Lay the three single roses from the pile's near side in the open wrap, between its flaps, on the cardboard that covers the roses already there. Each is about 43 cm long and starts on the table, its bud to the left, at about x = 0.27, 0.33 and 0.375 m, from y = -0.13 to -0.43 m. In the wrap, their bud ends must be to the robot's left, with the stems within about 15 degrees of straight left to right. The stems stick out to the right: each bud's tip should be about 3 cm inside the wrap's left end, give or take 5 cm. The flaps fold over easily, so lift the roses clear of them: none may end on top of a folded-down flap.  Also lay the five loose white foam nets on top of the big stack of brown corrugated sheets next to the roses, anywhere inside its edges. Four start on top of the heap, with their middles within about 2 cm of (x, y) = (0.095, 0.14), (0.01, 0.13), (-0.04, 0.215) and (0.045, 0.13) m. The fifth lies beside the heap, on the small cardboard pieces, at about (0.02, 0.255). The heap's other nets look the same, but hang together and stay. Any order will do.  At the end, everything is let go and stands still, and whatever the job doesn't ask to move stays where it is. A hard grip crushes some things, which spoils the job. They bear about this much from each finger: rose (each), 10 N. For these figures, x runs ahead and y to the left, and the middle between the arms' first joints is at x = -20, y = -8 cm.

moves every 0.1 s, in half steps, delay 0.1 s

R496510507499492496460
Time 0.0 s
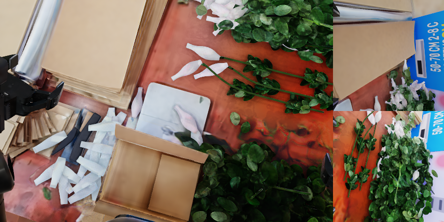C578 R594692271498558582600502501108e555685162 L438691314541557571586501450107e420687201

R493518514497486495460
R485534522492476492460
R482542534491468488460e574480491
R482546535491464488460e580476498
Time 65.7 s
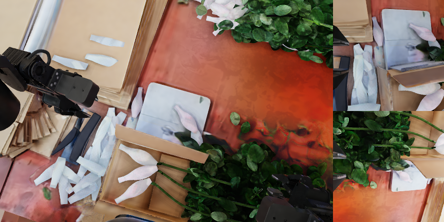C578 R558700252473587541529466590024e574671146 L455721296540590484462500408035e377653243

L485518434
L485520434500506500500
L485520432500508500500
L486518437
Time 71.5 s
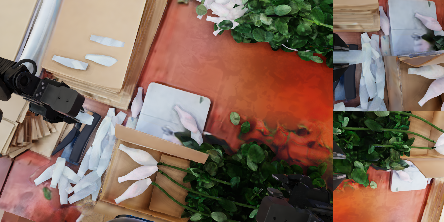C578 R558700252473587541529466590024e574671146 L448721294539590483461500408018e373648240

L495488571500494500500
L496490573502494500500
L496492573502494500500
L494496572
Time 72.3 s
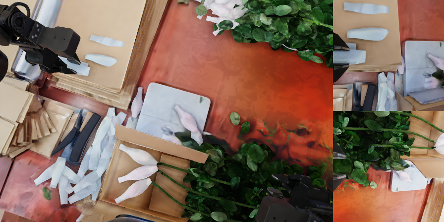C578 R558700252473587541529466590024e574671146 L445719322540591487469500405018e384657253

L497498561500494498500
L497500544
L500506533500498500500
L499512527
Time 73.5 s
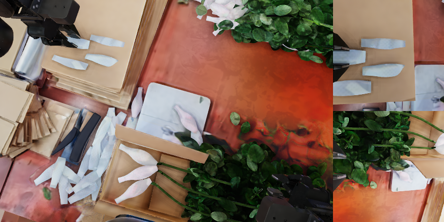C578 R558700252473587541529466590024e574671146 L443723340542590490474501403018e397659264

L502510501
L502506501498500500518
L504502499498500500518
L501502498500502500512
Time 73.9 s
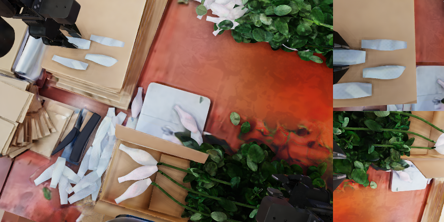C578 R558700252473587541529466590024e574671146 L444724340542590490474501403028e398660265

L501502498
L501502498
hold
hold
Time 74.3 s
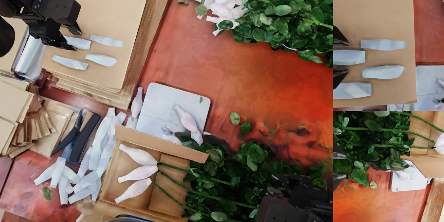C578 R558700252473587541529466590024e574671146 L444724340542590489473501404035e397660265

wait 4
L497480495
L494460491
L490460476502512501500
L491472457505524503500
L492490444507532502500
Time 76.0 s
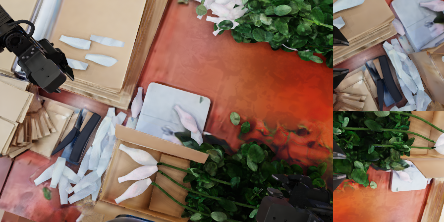C578 R558700252473587541529466590024e574671146 L439719310526594478425505434035e380650254

L493510434505536503500
L493512434505536503500
L492514436505534503500
L491514434505536503500
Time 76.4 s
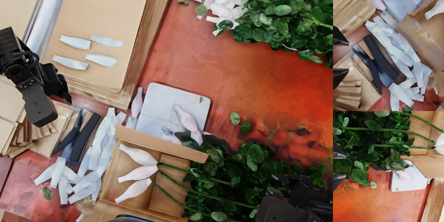C578 R558700252473587541529466590024e574671146 L438721299519595476412506453035e377646251

L493514434505536503500
L493514434505536503500
L493512434505536503500
L493512434505534503500
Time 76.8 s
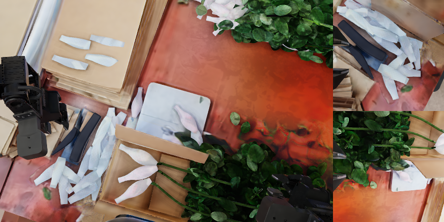C578 R558700252473587541529466590024e574671146 L436725284509597477402505481035e373642248

L493514434505534503500
L498508459500522502500
L499506463500518500500
L497508464504522501500
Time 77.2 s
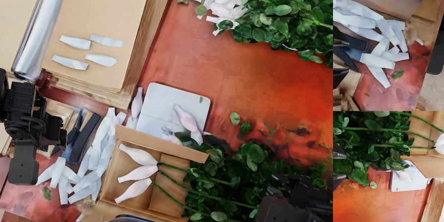C578 R558700252473587541529466590024e574671146 L434727274503598478400503500035e372639247

L495506458502522501500
L499502473500512500500
L499502480500510500500
L499504480502512501500
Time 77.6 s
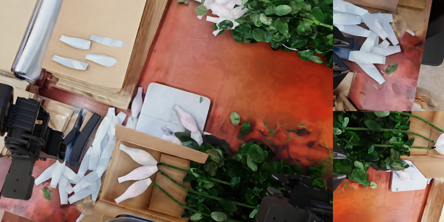C578 R558700252473587541529466590024e574671146 L433728268499598480401502512035e371638246

L500504477500510500500
L499502482500508500500
L498502486500508500500
L500502485500508500500
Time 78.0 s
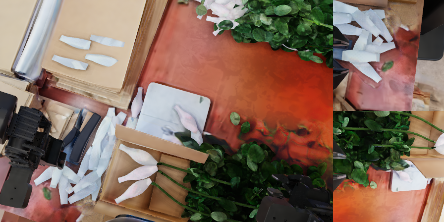C578 R558700252473587541529466590024e574671146 L433729265497598482402501520035e371638246

L501502487500506500500
L501500487500506500500
L501500487502506500500
L502500491
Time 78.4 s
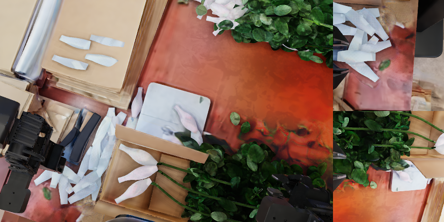C578 R558700252473587541529466590024e574671146 L433730262496598483403500525035e371638245

L501500496
hold
hold
L500520494
L498538490500498500500
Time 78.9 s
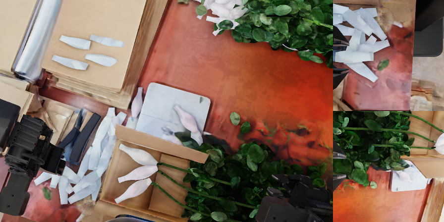C578 R558700252473587541529466590024e574671146 L432731262496598483403500526035e371638245

L498544486
L498540490
L499536490
L498534490
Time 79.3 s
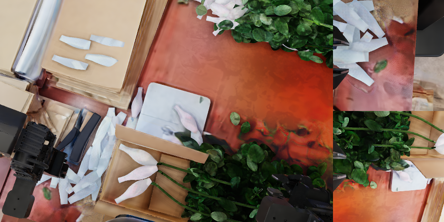C578 R558700252473587541529466590024e574671146 L432739260496599483403500525035e372642244

L500520494498500499481
L501506496498500499481
L500500500500498500487
L499500502500498500492
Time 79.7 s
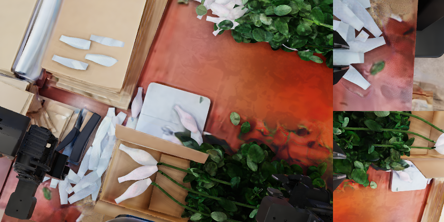C578 R558700252473587541529466590024e574671146 L432742259496598482403501525024e372644243

L499500502500500500492
L499500502500500500493
L501476504
L501452506
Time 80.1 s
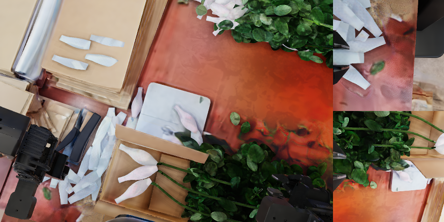C578 R558700252473587541529466590024e574671146 L432741259496598482403501525024e372643243

L502440510
L502440510
L504464507
L503488505
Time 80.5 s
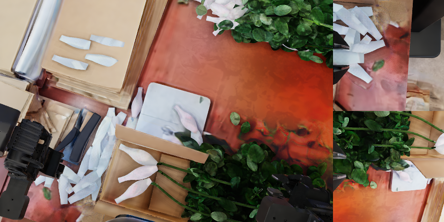C578 R558700252473587541529466590024e574671146 L432731259496598482403501524024e370636245

L502498501
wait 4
L504494517500492500490
L506490533500484500490
L508488556502476500490
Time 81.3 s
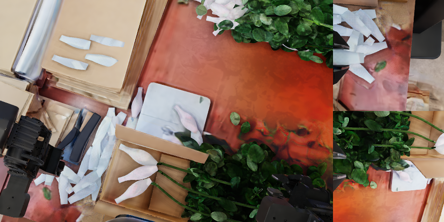C578 R558700252473587541529466590024e574671146 L433729261497598481402501521023e370636245

L509486568502470500490
L511486574502466501490
L510484572500466502504
L511484569500468500500
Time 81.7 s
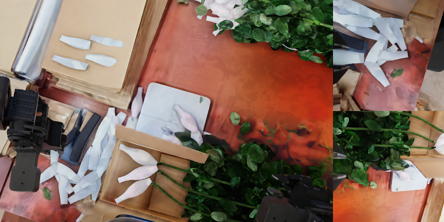C578 R558700252473587541529466590024e574671146 L435726274500598481400500499023e371639247

L511484574502468500490
L512484571502468500490
L512484571502468500504
L512484571502466500500
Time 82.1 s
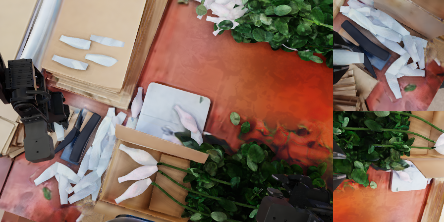C578 R558700252473587541529466590024e574671146 L437723288505598482403500476023e374643249

L512484571502466500490
L512486571500468500490
L512488571500468498504
L512490573501466498500
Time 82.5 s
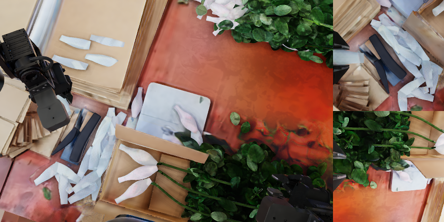C578 R558700252473587541529466590024e574671146 L439720302508598484412500453023e379649252

L512492571502466500490
L514496571500468500490
L512496571500468500504
L512498571500468500500
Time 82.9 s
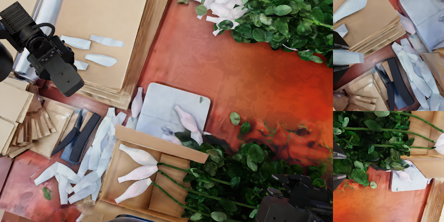C578 R558700252473587541529466590024e574671146 L441719315512598487424500435023e384654256

L513500569500468500490
L513502569500468500490e536504536
L513502569500468500504e537498538
L512500571500468500500
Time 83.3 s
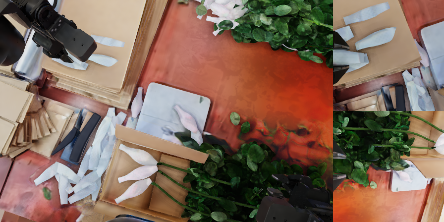C578 R558700252473587541529466590024e574671146 L444719330515598490442500419023e392657262

L514500571500468500490
L513502567500468500490
L512502565500468500504
L510512549500478500500
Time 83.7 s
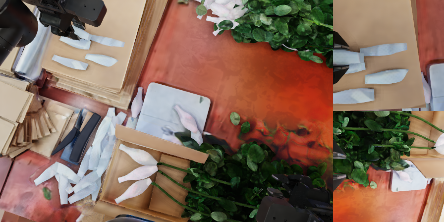C578 R558700252473587541529466590024e574671146 L446719346517598494465500406023e402658270

L508520533500488500500
L504530516500494500490
L502534510e513494511
L500524502498500500514e506494509
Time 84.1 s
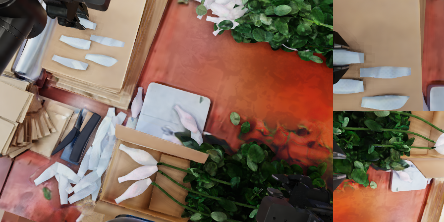C578 R558700252473587541529466590024e574671146 L448723352518598497474501403023e409658274

L498508499499502502514
L500500500500502500510
hold
hold
